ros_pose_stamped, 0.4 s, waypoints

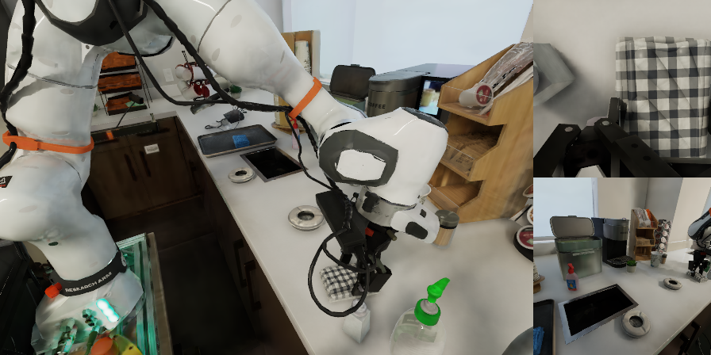R 479 -275 23, -24 9 -97, 30 95 2, 66. Camera 202 -547 484, 34 80 -49, 90 -43 -9
pose: {position: {x: 0.4790, y: -0.2747, z: 0.0233}, orientation: {x: -0.149, y: -0.981, z: -0.028, w: 0.124}}
gripper: {position: 0.0662}

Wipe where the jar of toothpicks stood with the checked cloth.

pose: {position: {x: 0.5228, y: -0.3143, z: 0.0176}, orientation: {x: -0.147, y: -0.981, z: -0.017, w: 0.122}}
gripper: {position: 0.0270}
